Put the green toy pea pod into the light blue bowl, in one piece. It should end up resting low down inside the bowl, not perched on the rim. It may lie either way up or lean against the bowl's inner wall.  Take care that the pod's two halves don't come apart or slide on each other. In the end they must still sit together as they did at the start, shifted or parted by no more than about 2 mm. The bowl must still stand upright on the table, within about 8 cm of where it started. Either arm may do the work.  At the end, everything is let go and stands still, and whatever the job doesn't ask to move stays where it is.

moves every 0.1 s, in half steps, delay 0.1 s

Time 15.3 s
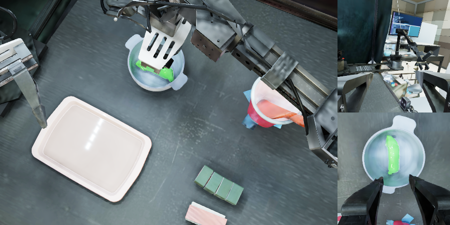C574 R493661323484599505545503589038 L449610269560494420580513558061

hold
hold
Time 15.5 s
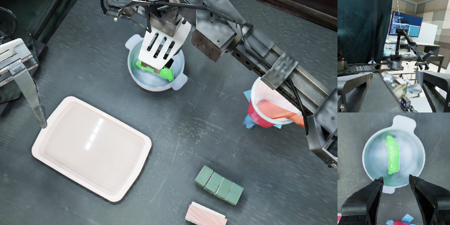C574 R493661323484599505545503589038 L449610269560494420580513558061

done
